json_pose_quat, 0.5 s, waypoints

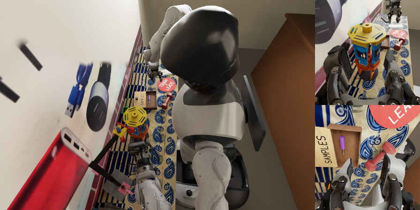R 250 -474 159, -12 -3 -99, -95 -29 12, 52. L 284 76 326, 31 -95 -5, -95 -31 0, 57. Camera 168 380 1055, 5 -57 -82, -100 -9 0
{"right": {"position": [0.250, -0.474, 0.159], "rotation": [0.046, 0.802, -0.595, -0.041], "gripper": 0.052}, "left": {"position": [0.284, 0.076, 0.326], "rotation": [0.405, 0.587, -0.423, 0.559], "gripper": 0.057}}

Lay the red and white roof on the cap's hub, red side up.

{"right": {"position": [0.227, -0.565, 0.088], "rotation": [0.055, 0.718, -0.692, -0.052]}, "left": {"rotation": [0.405, 0.587, -0.424, 0.558], "gripper": 0.058}}
